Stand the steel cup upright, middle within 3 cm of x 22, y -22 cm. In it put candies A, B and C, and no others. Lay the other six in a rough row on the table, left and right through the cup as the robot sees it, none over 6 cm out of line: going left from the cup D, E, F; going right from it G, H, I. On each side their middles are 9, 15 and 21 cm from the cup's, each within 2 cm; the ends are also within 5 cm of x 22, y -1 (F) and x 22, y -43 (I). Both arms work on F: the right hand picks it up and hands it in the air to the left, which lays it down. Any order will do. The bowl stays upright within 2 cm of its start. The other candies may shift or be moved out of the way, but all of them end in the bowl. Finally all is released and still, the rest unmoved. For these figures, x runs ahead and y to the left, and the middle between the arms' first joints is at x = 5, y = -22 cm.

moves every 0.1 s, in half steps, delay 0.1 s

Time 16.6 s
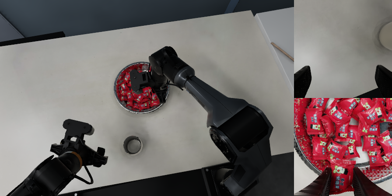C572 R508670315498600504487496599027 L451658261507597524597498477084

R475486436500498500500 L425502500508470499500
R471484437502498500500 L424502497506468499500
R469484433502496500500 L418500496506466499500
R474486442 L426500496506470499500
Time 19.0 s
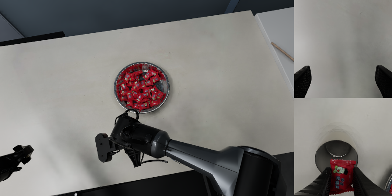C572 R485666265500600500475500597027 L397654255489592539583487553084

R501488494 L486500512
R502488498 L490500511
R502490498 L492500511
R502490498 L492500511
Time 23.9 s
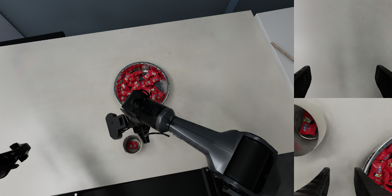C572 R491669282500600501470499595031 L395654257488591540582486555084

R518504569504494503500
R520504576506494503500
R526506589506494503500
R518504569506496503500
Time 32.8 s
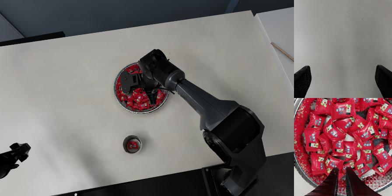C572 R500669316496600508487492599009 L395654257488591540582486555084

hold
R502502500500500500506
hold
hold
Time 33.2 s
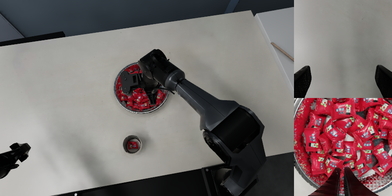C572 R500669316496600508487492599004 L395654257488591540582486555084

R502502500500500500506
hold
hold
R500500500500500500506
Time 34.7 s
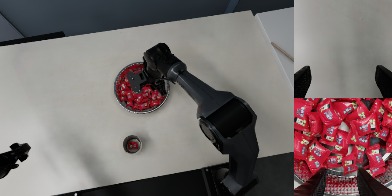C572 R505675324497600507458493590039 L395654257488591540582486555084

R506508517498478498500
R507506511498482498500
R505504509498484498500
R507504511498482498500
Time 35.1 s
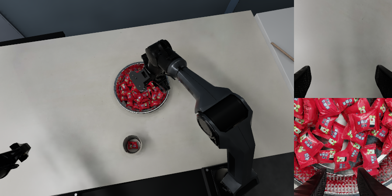C572 R506677328497600507447493584039 L395654257488591540582486555084

R508506511496484497500
R508506511496484497500
R507506511496484497500
R503502505498488498500
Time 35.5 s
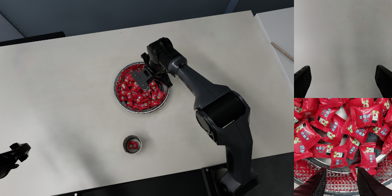C572 R507678330498600506439493579039 L395654257488591540582486555084

R502500500498494500500
R501498496
R501498496
R499498496
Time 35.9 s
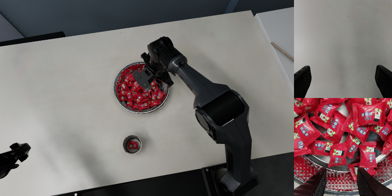C572 R508678331498600506436494577039 L395654257488591540582486555084

R499498496
R499498496
hold
hold
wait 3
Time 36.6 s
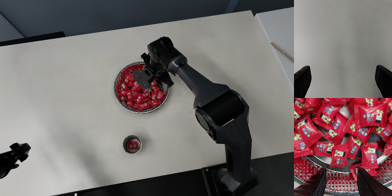C572 R508678331498600505436495577039 L395654257488591540582486555084

hold
R502518502496492497494
R506534503495488495494
R508540503493488495500
R506540501493492495500
R506534503494496497500
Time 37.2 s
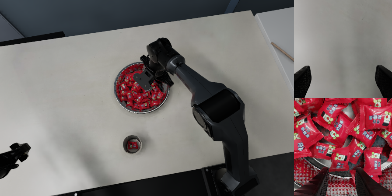C572 R508683331499600502432498573034 L395654257488591540582486555084

R504530501494500497500
R504526501
R504518501
R500514500
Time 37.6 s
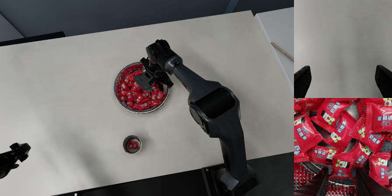C572 R508687331501600500431501573034 L395654257488591540582486555084

R494514501
R494514501
R490512499
R486512496
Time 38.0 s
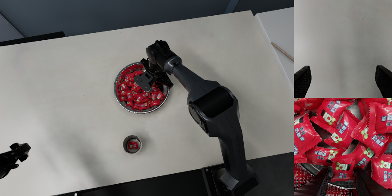C572 R508688330501600499431502573034 L395654257488591540582486555084

R488510496
R490508499
R494508499
R496508499
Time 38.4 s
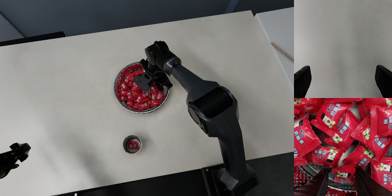C572 R508688330501600499431502573034 L395654257488591540582486555084

R496508499
R496508499
R498508500
R498506500
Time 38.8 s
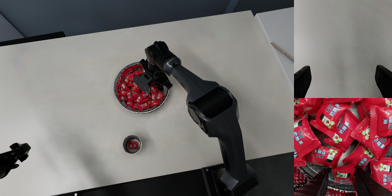C572 R508689330501600499432502573034 L395654257488591540582486555084

R498504498
hold
hold
hold
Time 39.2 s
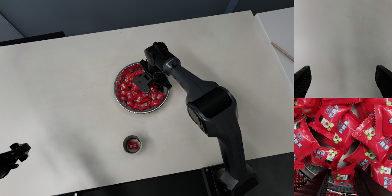C572 R507689330501600499432502573034 L395654257488591540582486555084

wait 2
R500500500500500500495
R500500500500500500495
R500500500500500500492
R500500500500500500492
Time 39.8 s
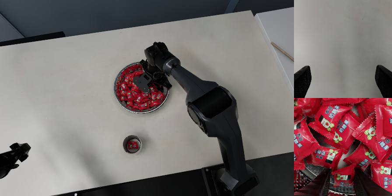C572 R507689330501600499432502573029 L395654257488591540582486555084

R500500500500500500492
R500500500500500500492
R500500500500500500495
R500500500500500500495
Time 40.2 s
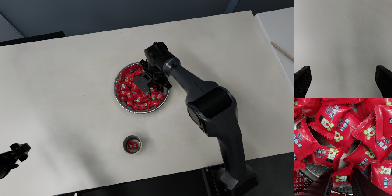C572 R507689330501600499432502573024 L395654257488591540582486555084

R500458500508500503506
R500416502513500508500
R496390497519502511500
R493382495521506511500
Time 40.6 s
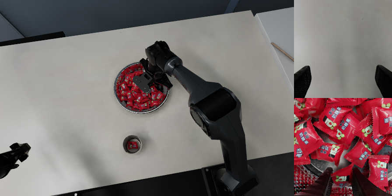C572 R507683330499600502432498573024 L395654257488591540582486555084

R488414470513520508500
R483446449505530505500
R479474432500540500500
R478486426498544500500
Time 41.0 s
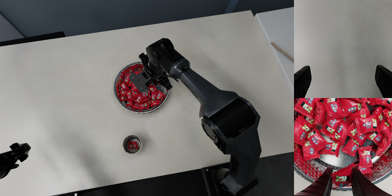C572 R504670324495600508441491580024 L395654257488591540582486555084

R478488428498546500500
R478486428500548500500
R478486430500548500500
R480486430500548500500
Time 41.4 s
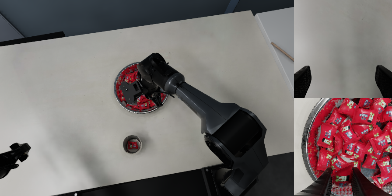C572 R500670310498600506464494593024 L395654257488591540582486555084

R478488430500548500500
R478488430500548500500
R478486430500548500500
R478486430500548500500
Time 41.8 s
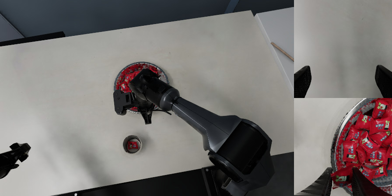C572 R496669297500600504490496599024 L395654257488591540582486555084

R480488428500548500500
R480488428500548498500
R480488426498548498500
R480488426498548500500
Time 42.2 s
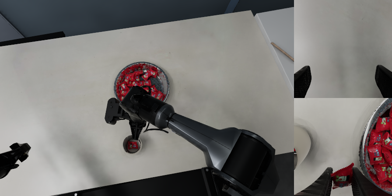C572 R491668284500600502517498599024 L395654257488591540582486555084

R482488427498548500500
R482490425498548498500
R483490423496548497500
R483490423496548499500
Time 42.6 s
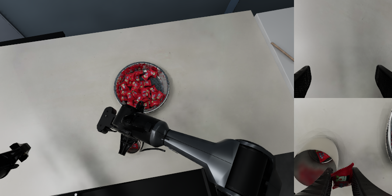C572 R486667272501600501542498591024 L395654257488591540582486555084

R491490448498534500500
R498506473498518500500
R503522492
R506534501
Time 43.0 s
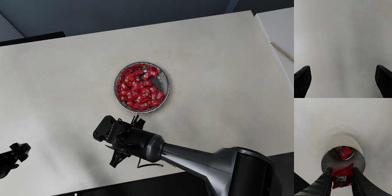C572 R484668263502600500557499582024 L395654257488591540582486555084

R501538504
R497536504
R497530506
R497526504
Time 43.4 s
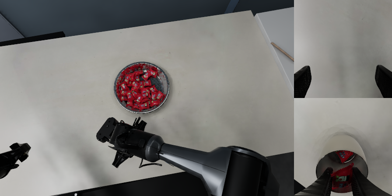C572 R485673263502600499557499582024 L395654257488591540582486555084

R499522504
R497520504
R497520504
R497520504
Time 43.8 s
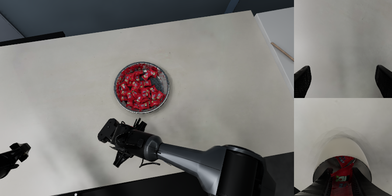C572 R485676263502600499557499582024 L395654257488591540582486555084

R499514504
R499508504
R499502504
R497502504
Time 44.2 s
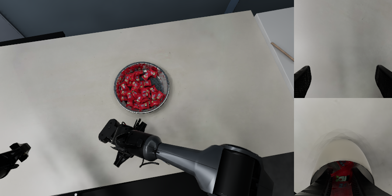C572 R485679263502600499557499582024 L395654257488591540582486555084

hold
R500500502502500500514
R500496502502500500505
R500460502
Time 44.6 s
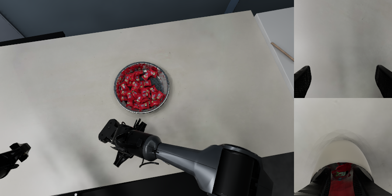C572 R485679263502600500557499582029 L395654257488591540582486555084

R500426500
R502412512504506503500
R507414523504514503500
R515448549508526501500
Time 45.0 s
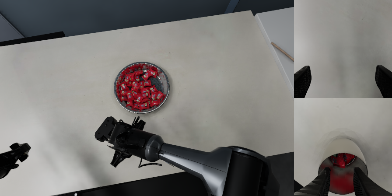C572 R484672263500600500558500582029 L395654257488591540582486555084

R523476568510536499500
R527494581512542500500
R526500587514546500500
R524506588514546500500
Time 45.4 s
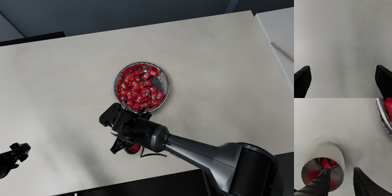C572 R487667273500600504573497568029 L395654257488591540582486555084

R520508590514546502500
R517508591516546502500
R517506591516546502500
R517506591516546502500
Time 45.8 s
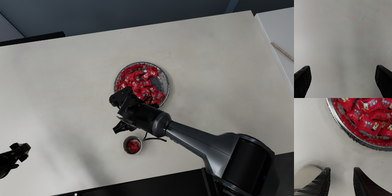C572 R491669286502600510588494546029 L395654257488591540582486555084

R517506591516546502500
R519506592516546502500
R519506592516544502500
R519506592516544502500
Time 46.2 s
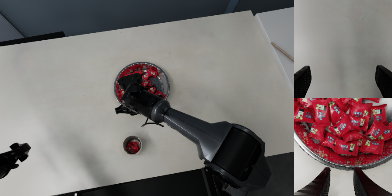C572 R494671299505599515597492521029 L395654257488591540582486555084

R519506592516546502500
R521506592516546502500
R521506592516546500500
R524506590514546500500
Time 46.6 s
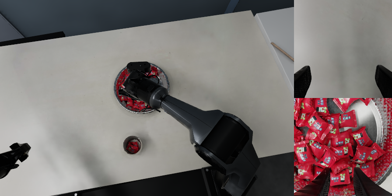C572 R496674313508598521600493495029 L395654257488591540582486555084

R526506589514546500500
R527504581512544500500
R527502568510538497500
R524500556508532497500
